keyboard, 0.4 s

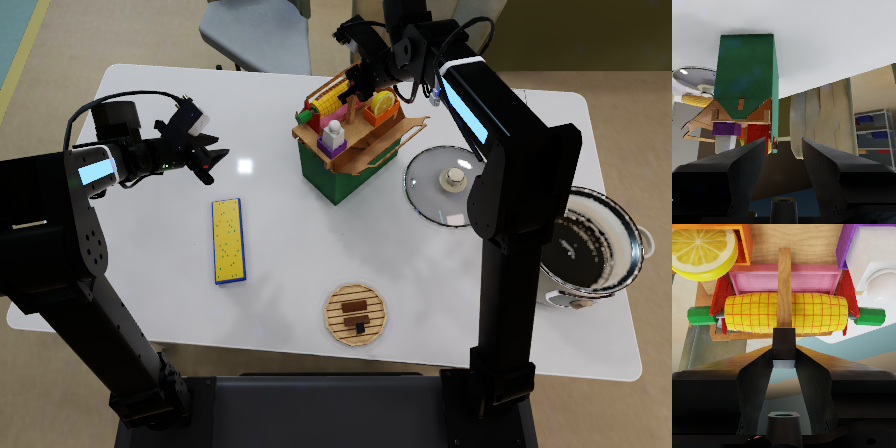R 36 596 553, -46 77 44, -73 -5 -68, 17. L -226 653 448, 62 57 54, -66 1 75, 35. Camera 912, 0 92 40, 100 0 0

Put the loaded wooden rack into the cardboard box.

R> d1 f13 w1 x17
